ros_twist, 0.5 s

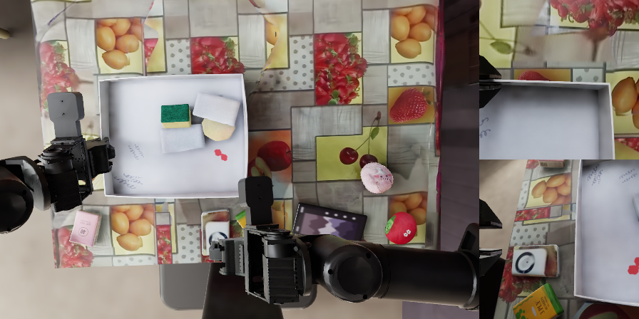R 46 38 157, -20 40 -90, -4 -92 -40, 22. L 232 293 57, 18 0 -98, 4 -100 0, 3. Camera 296 18 875, -11 -1 -99, 1 -100 1

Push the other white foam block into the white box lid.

right_twist: {linear: {x: 0.000, y: 0.000, z: 0.000}, angular: {x: 0.00, y: 0.00, z: 0.00}}
right_gripper: {position: 0.021}
left_twist: {linear: {x: 0.002, y: -0.002, z: -0.026}, angular: {x: 0.00, y: 0.00, z: 0.00}}
left_gripper: {position: 0.000}
